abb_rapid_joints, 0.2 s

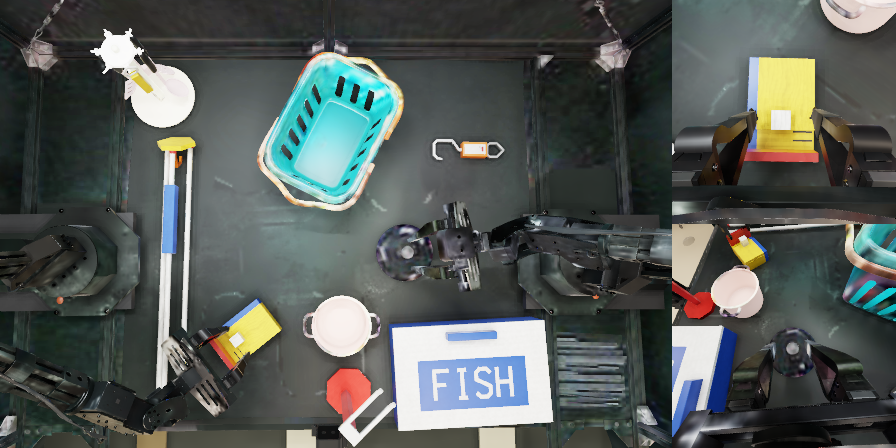R joints -14 -15 69 -60 -20 44, 15 -162 86, -13 74 -66, 99 15 -2, 44. L joints -49 5 40 42 51 65, -150 176 62, 32 -41 -85, -77 -64 2, 49. Camera -1 3 888, 9 -1 -100, 0 -100 1
T_ROB_R: MoveAbsJ [-14.3,-14.9,68.9,-60.4,-20.3,43.7], vmax, fine, tool0;
T_ROB_R: g_MoveTo 43.5;
T_ROB_L: MoveAbsJ [-49.4,4.6,40.3,41.6,51.5,64.6], vmax, fine, tool0;
T_ROB_L: g_MoveTo 48.9;

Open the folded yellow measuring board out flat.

T_ROB_R: MoveAbsJ [-2.9,-24.0,69.7,-69.3,-10.2,60.4], vmax, fine, tool0;
T_ROB_R: g_MoveTo 44.3;
T_ROB_L: MoveAbsJ [-49.2,6.2,41.3,42.8,49.7,62.5], vmax, fine, tool0;
T_ROB_L: g_MoveTo 48.4;
